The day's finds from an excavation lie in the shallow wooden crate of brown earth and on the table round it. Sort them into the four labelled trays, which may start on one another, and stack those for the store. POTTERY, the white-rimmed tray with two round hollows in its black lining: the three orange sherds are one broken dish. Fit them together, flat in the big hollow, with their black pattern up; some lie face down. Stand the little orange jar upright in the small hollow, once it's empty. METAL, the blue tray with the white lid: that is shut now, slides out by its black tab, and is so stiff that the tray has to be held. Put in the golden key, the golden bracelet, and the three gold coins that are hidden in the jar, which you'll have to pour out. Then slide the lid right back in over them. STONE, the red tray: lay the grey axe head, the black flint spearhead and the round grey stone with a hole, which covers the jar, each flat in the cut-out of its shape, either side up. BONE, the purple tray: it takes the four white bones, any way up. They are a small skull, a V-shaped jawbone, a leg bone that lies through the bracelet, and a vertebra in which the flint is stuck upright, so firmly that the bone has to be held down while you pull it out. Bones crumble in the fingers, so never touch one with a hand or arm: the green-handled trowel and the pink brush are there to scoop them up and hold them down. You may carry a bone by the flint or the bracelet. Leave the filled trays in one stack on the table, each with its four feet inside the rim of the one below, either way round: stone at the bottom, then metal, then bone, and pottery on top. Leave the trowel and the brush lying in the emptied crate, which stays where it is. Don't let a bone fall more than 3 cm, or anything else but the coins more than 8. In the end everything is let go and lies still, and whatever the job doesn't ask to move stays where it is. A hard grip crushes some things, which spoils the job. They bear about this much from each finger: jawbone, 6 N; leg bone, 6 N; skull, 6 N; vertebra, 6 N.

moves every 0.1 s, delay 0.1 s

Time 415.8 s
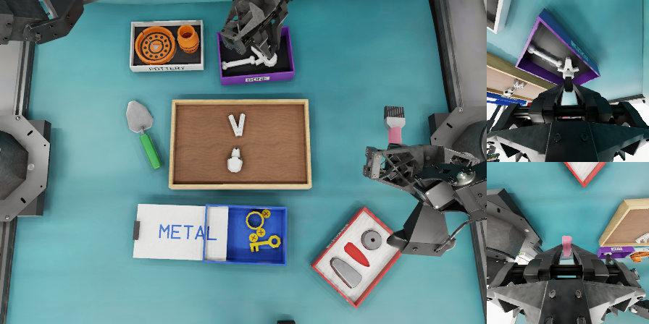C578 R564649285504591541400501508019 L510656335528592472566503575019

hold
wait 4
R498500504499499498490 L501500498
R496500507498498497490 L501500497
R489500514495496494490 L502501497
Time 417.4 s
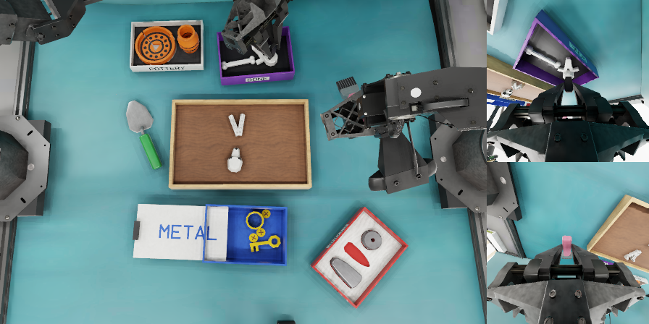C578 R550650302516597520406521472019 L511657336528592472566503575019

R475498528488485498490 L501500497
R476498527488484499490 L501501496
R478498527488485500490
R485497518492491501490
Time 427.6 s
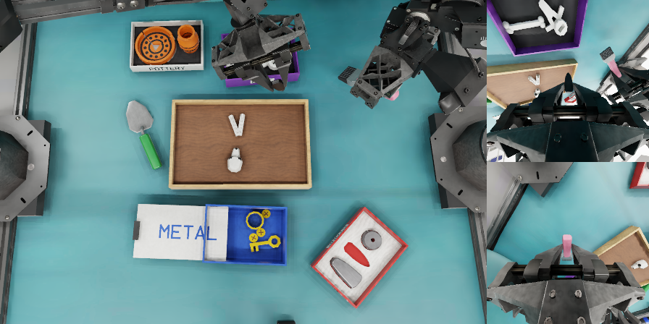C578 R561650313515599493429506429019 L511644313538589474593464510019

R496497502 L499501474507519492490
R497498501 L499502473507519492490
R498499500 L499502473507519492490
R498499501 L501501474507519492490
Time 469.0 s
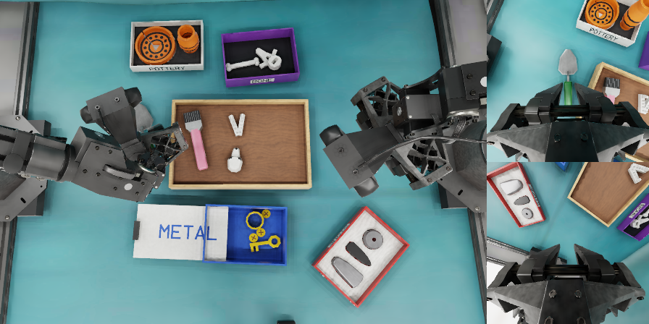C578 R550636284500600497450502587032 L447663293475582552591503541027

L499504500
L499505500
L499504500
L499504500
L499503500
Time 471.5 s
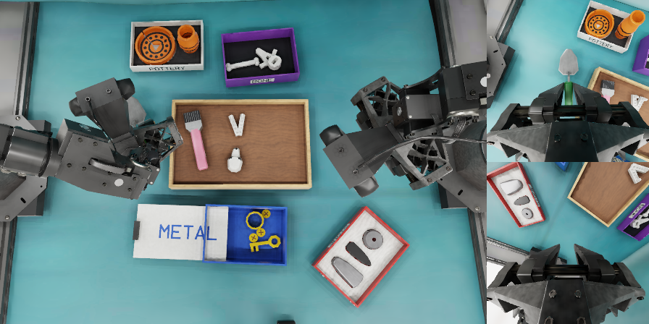C578 R550636284500600497450502587032 L446653294472581552591505541018

L515453496493503497490
L524469494488505495490
L529480492484506495490
L535488491481506494490
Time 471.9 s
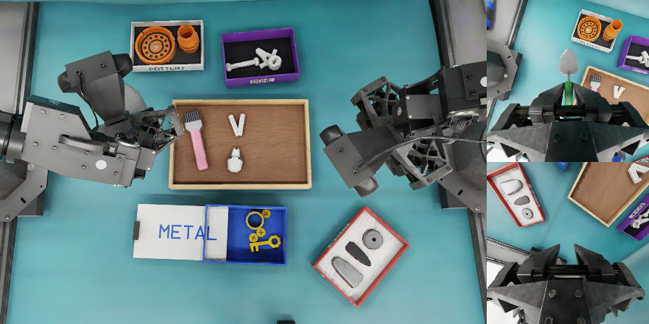C578 R550636284500600497450502587032 L451640292475586545593508536018

L538493490480507494490
L539497489480507494490
L540497488480508494490
L540497488480508494490
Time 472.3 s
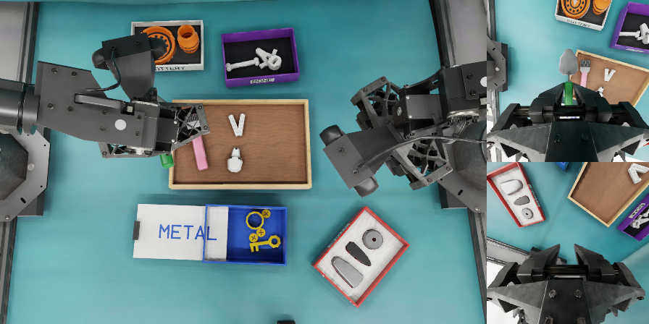C578 R550636284500600497450502587032 L462639289482595524596511525018

L540496489479507493490
L540496488479507493490
L541495489480507493490
L540496488480507493490
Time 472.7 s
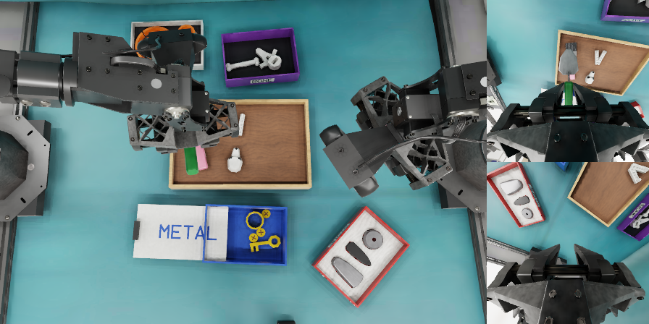C578 R550636284500600497450502587032 L474640286488599501598512513018

L537494489482506493490
L528494492486504495490
L524494493489504495490
L521495493490504495490
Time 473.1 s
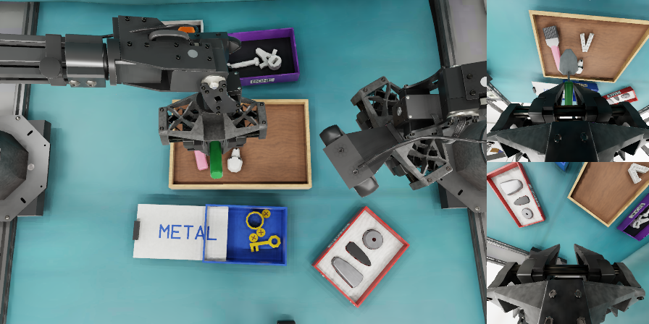C578 R550636284500600497450502587032 L484640283492598482599509505018

L520495494491503495490
L517494494493502495490
L515495496494502496490
L513496496495502496490
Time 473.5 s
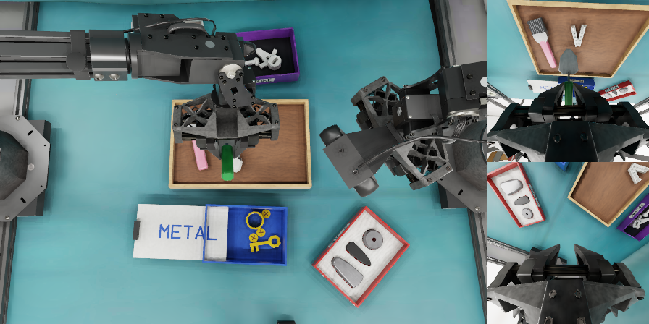C578 R550636284500600497450502587032 L489642282493596473600507501018

L512497497496502496490
L511495497497502496490
L509495498498501496490
L507496499499500496490
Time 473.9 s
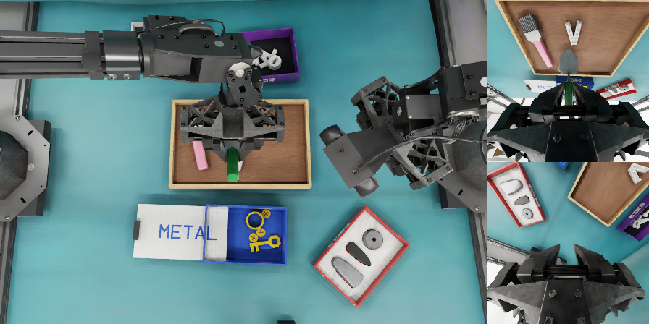C578 R550636284500600497450502587032 L491643281493595469600507499018

L507494499500500496490
L506494499500501497490
L505493499500501497490
L504493498499501497490
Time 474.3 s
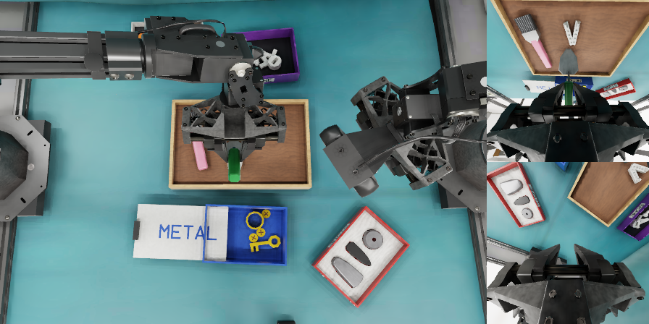C578 R550636284500600497450502587032 L491644281494595469600506499018

L505492499499501497490
L505492499500500497490
L504493499
L504494499
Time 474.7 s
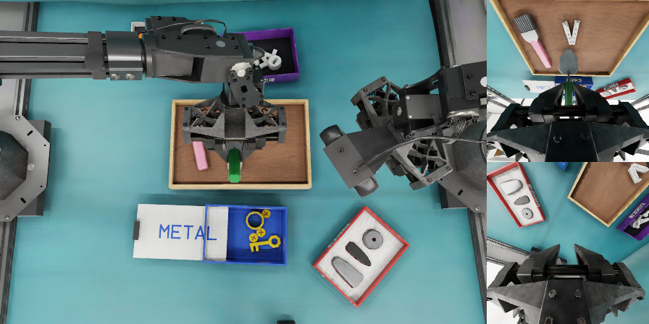C578 R550636284500600497450502587032 L491644281494595468600506499018

L503495499
L502495499
L501496499
L501496500
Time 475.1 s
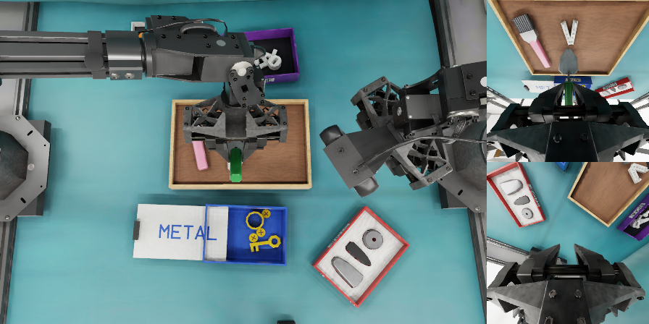C578 R550636284500600497450502587032 L492643281495595469600505499018

L501496499
L500498499
hold
hold
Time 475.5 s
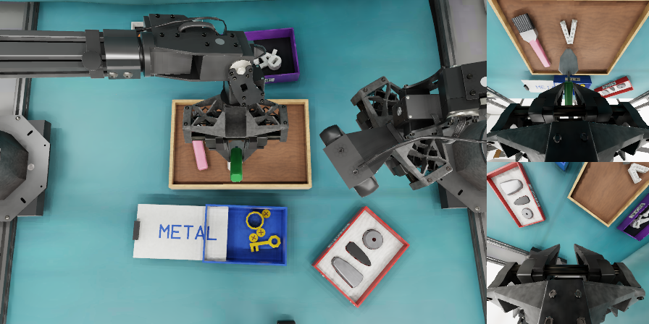C578 R550636284500600497450502587032 L492643281496595469600504499018

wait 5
L499503499
L500505500
L499508501
L499511502
L498514502501501501490
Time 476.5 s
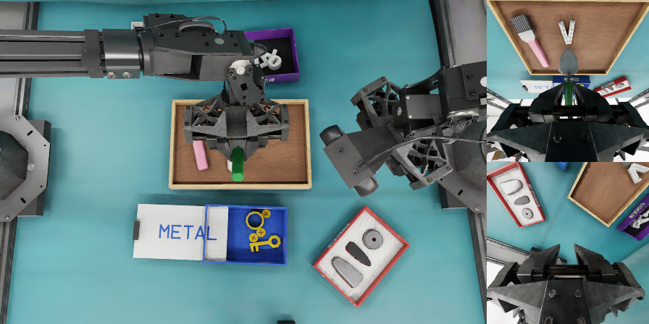C578 R550636284500600497450502587032 L493643281497595469600503499018

L496516502502501501490
L496516506505501502490
L496515508506501502490
L496514510507501503490
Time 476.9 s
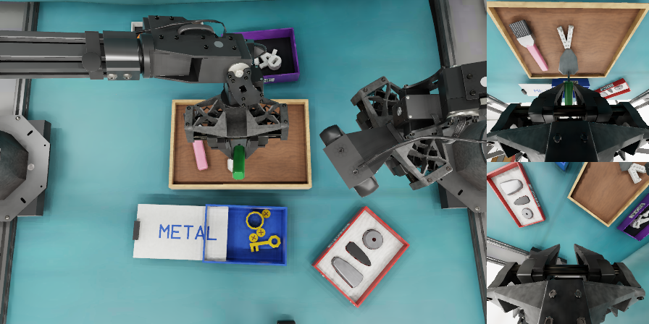C578 R550636284500600497450502587032 L493645283499596472600501499018

L496513509508500503490
L496514509509500503490
L496514508509501502490
L496516507510501502490
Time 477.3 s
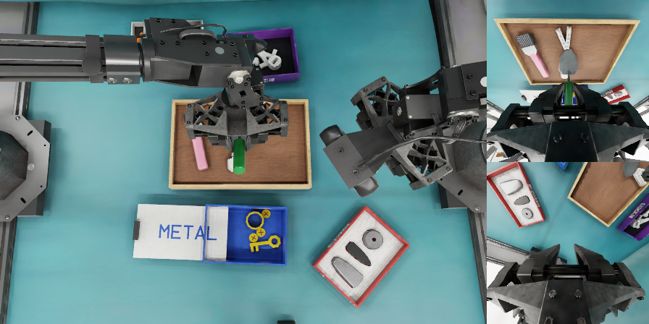C578 R550636284500600497450502587032 L493646287499598482600501500018

L496515507510501502490
L496515509510500502490
L496514510510500502490
L496514509511501502490
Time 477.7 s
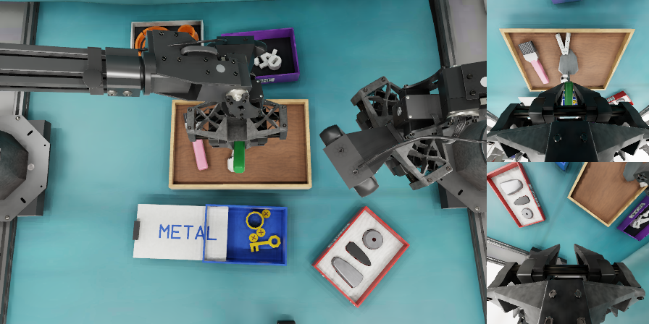C578 R550636284500600497450502587032 L493649289499600493600501500018

L496515506511501503490
L496515505511501503490
L495516507510501503490
L496517506508501503490
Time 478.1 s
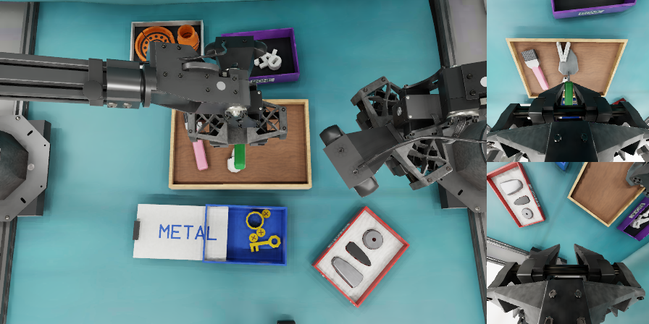C578 R550636284500600497450502587032 L494651291499600506600501500018

L495517506507501503490
L495515504505501504490
L495513502503501504490
L494510499501501504490
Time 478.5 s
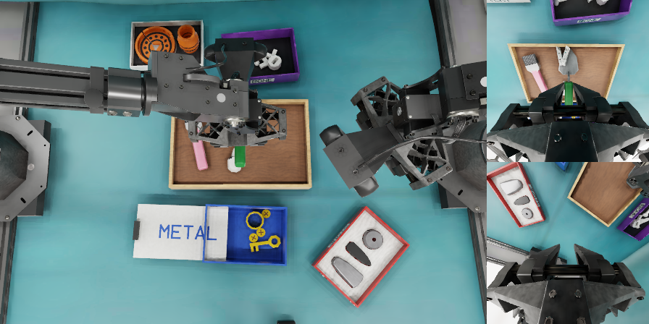C578 R550636284500600497450502587032 L494652293499599512600501500018

L495507498501500503490
L496506496502500503490
L495505494503500503490
L496506494506501503490
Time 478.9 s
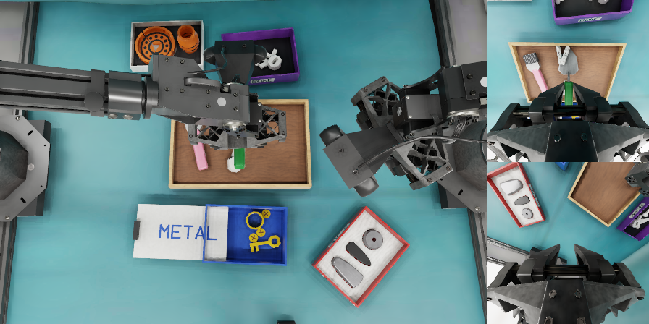C578 R550636284500600497450502587032 L493652292498599514600502501018

L497507494508501502490
L497509495510501502490
L496512496511501503490
L496513498510501503490
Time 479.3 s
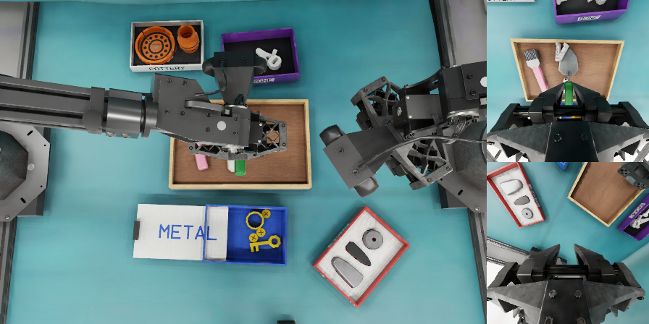C578 R550636284500600497450502587032 L494651289499598522600501502018

L495515500508501504490
L494514502505501504490
L494513503503501504490
L495512502502501504490
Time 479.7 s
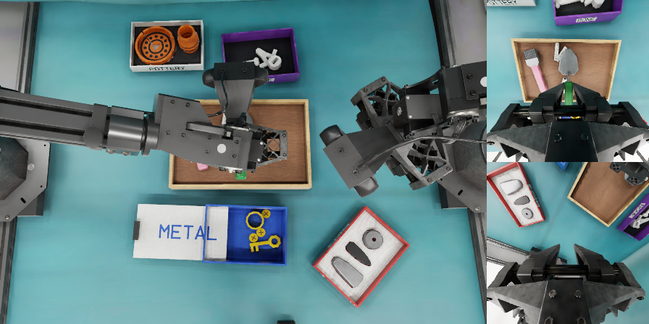C578 R550636284500600497450502587032 L494652288499596529600500501018

L494512502502501504490
L494512503502501504490
L496508502
L497506501
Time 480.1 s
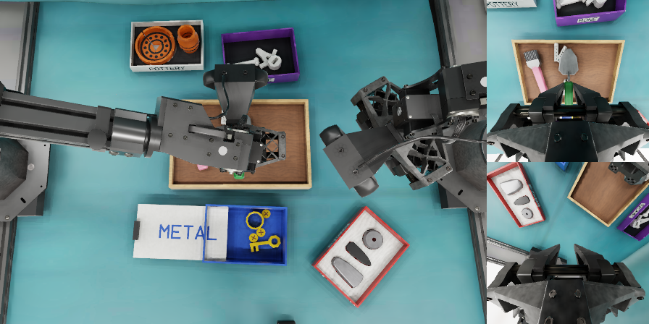C578 R550636284500600497450502587032 L493654289497595530600503500018

L499503501
L499503500
L499502500
L499503500
L499502500
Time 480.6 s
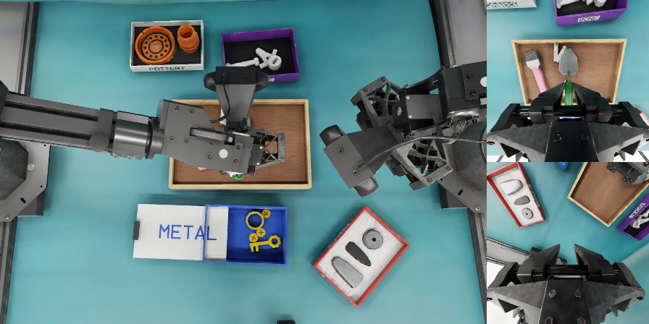C578 R550636284500600497450502587032 L493654289497595531600503500018

hold
hold
hold
hold
hold
hold
L499501502
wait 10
L500498502498499500490
L500497502497499499490
L500496502493499500490
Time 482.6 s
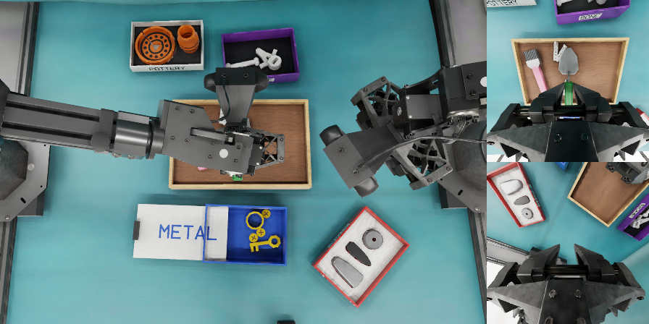C578 R550636284500600497450502587032 L492655288496596529600504500018

L500494502490500500490
L501491503488499499490
L502487503487498498490
L504485503487499498490
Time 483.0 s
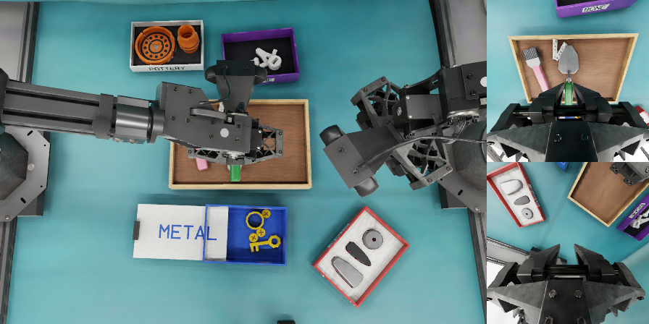C578 R550636284500600497450502587032 L491656289494598518600506499019

L504483502487499498490
L505482501487499497490
L505482502487499497490
L505482503487500497490
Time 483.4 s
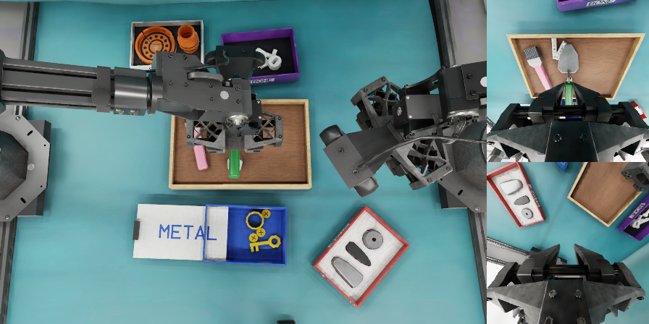C578 R550636284500600497450502587032 L491654289493600501600507499019

L505482504487500498490
L505482505487500497490
L507483503487500497490
L508485500488500497490
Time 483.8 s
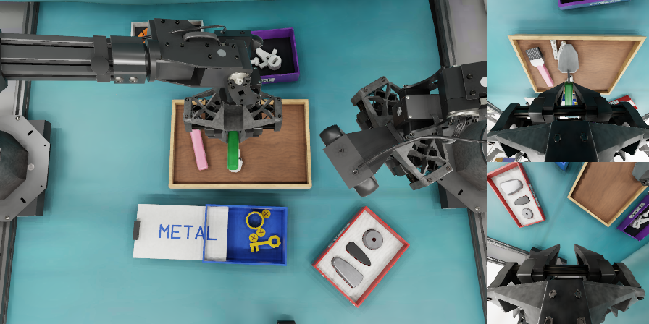C578 R550636284500600497450502587032 L490650292494598483600506499018

L507487498488501497490
L508487494490501497490
L508488491493501497490
L508489486496502497490
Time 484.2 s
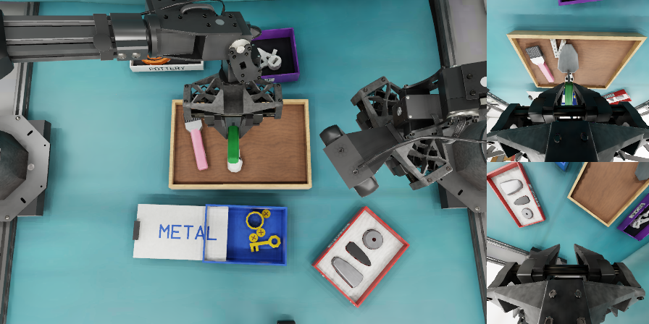C578 R550636284500600497450502587032 L491648293494596472600506500018

L507490483498502497490
L507490483499503497490
L507488482500502497490
L507485482502502497490
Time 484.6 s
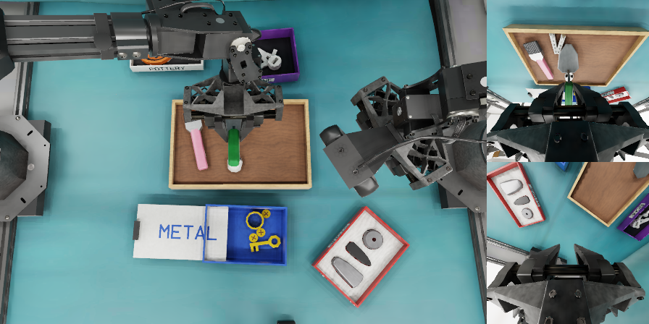C578 R550636284500600497450502587032 L491647291494595469600506500018

L506484483504502497490
L506483483507503496490
L507483484509503496490
L507487484511503496490
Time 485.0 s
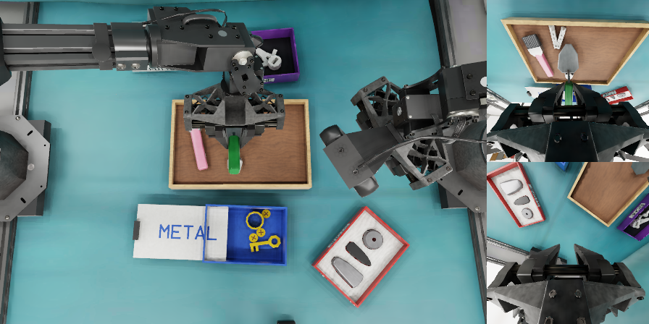C578 R550636284500600497450502587032 L491646288493596473600508500018

L505490484512503496490
L505490487509503496490
L505489486509503496490
L504490487511502496490
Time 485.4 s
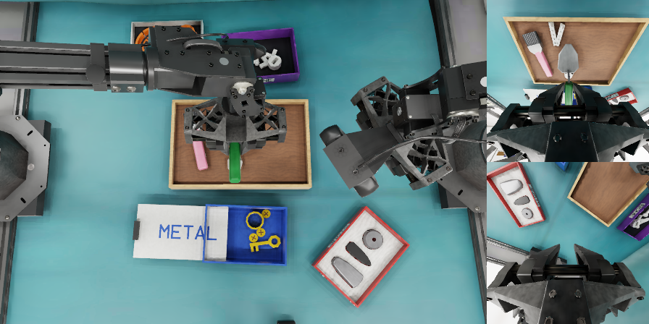C578 R550636284500600497450502587032 L491647285492599485600508500018

L504490488509502496490
L505490487507503496490
L505489489504503496490
L505488492502502496490
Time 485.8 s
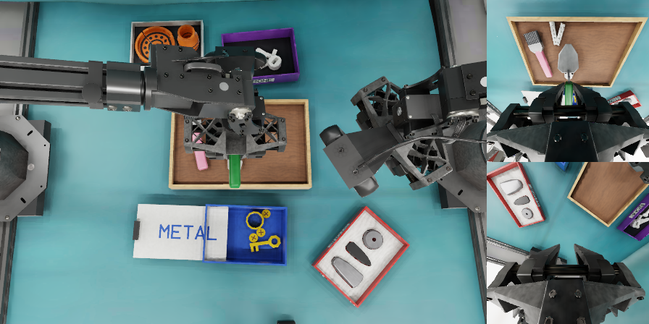C578 R550636284500600497450502587032 L491647283492600494600508500018

L504488493501502496490
L504488492501502496490
L505488492501502496490
L504488492501502497490
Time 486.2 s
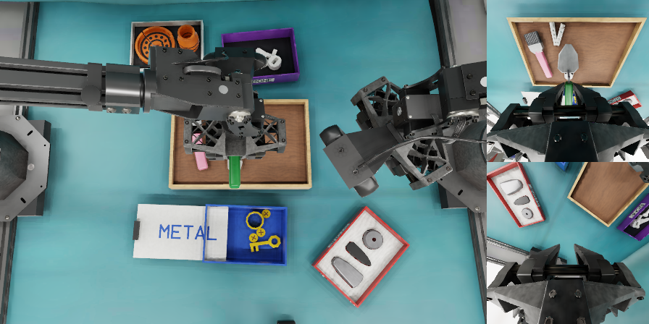C578 R550636284500600497450502587032 L491647284493600495600507500018

L504490493500501497490
L504493495
L503496499
L502497500
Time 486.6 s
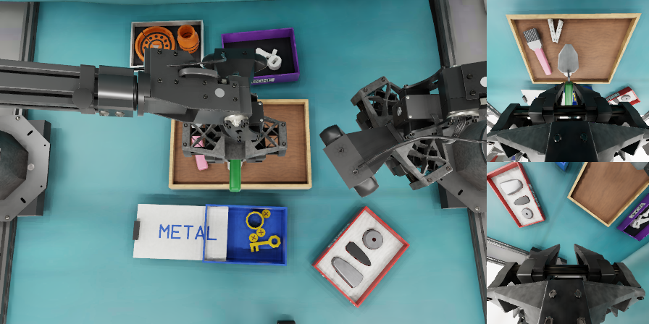C578 R550636284500600497450502587032 L492645282495600496600505499018

L502498500
L502498500
hold
hold
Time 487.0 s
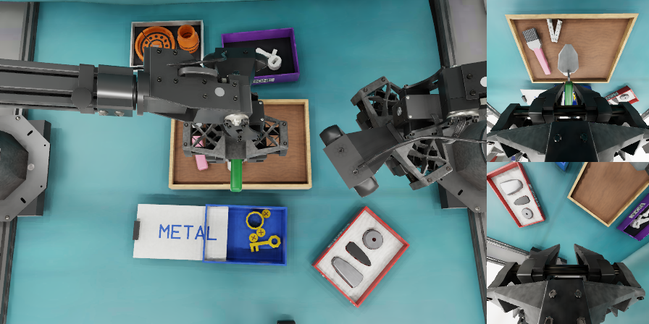C578 R550636284500600497450502587032 L492644282496600496600504499018

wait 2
L499498501
L499496502
L494495502496499499490
L489495500493500499490
L484500502490499499490
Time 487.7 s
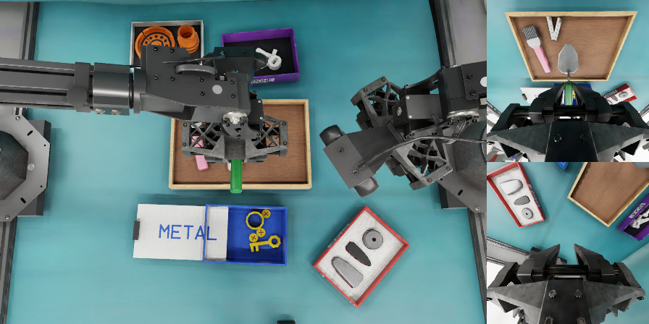C578 R550636284500600497450502587032 L492643281497600493600503499018

L482506504490499500490
L483509504492498500490
L487507503494499500490
L490508502495499501490
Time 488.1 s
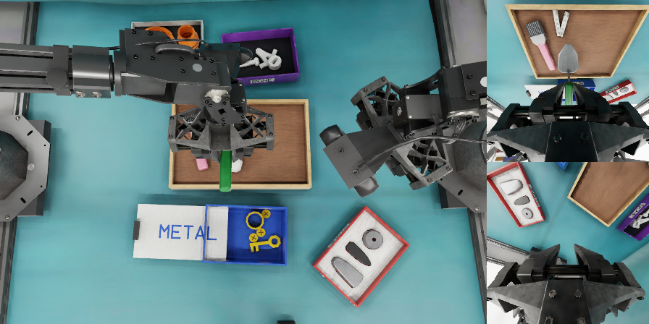C578 R550636284500600497450502587032 L488643281499598483600501499018

L491509502496499501490
L490511502496499501490
L491510503497500501490
L493509503
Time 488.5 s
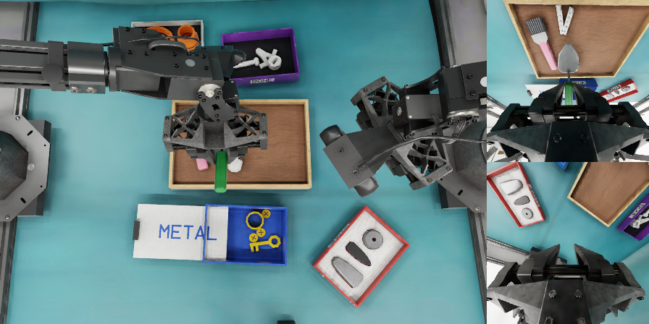C578 R550636284500600497450502587032 L486645281500598478600500499018

L495509503
L495508503
L495507503
L495507502
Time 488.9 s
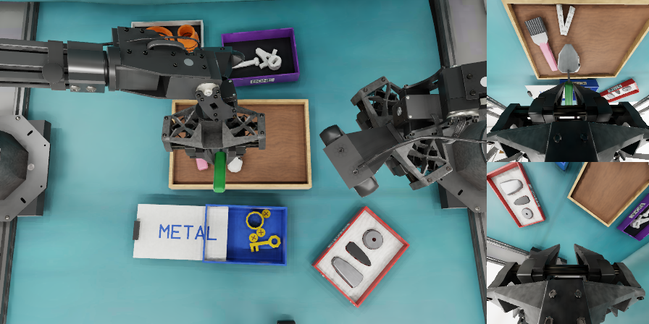C578 R550636284500600497450502587032 L485646281500597477600500499018

L495506503
L495506503
L496506503
L497505503
L497504502
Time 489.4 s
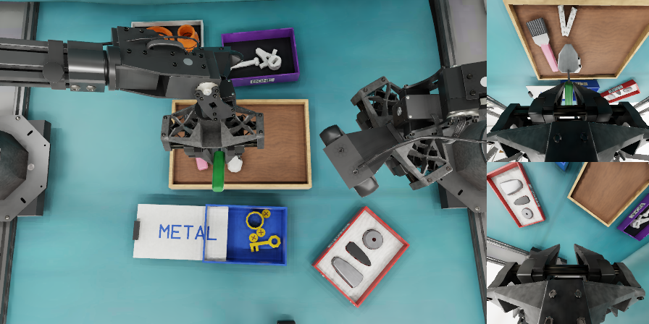C578 R550636284500600497450502587032 L485646281499597477600501499018

L498503501
L499502500
hold
L499502500
hold
L499502500
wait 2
L500503500
L500505500499499500490
L500509501
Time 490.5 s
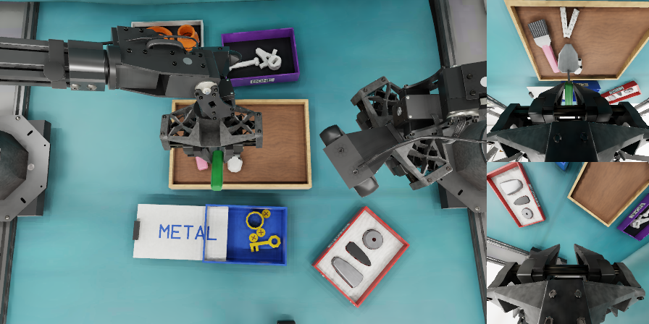C578 R550636284500600497450502587032 L484647281499597477600501499018

L500511502
L500511504
L500511504500500499490
L500508506502500499490
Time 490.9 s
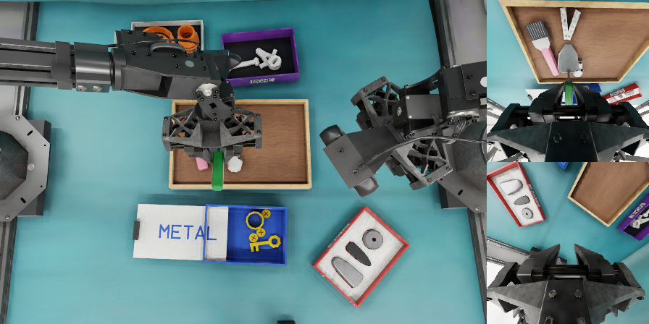C578 R550636284500600497450502587032 L484650282499597476600501500018

L500506509504500499490
L499506512505500500490
L500506514505499501490
L500505514505499501490
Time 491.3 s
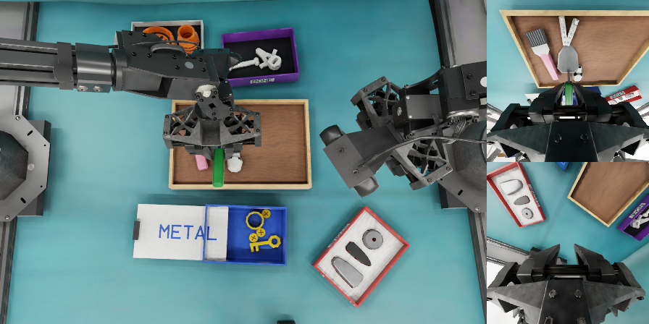C578 R550636284500600497450502587032 L484652284500598479600500499018

L500506514505499501490
L501504515505498500490
L501504514505498499490
L501504514504499500490
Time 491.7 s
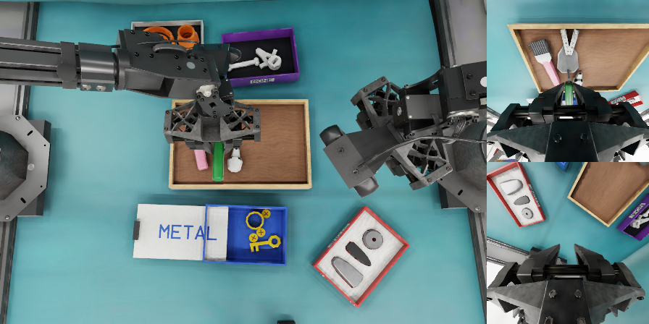C578 R550636284500600497450502587032 L484654288500599485600500499018

L500504512503499500490
L500505510
L500504511503499500490
L500503508
